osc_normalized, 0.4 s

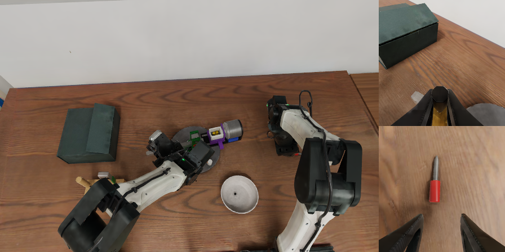R 347 -383 64, -11 -50 -86, -99 13 5, 41. L 370 91 125, 73 55 -41, 64 -76 11, 15. Camera 55 -3 819, 48 -3 -88, -6 -100 -1

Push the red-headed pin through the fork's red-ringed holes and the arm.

[0.000, -0.003, 0.000, -0.001, 0.002, -0.005, 0.06, 0.005, -0.002, 0.002, 0.002, -0.006, 0.011, 1.00]
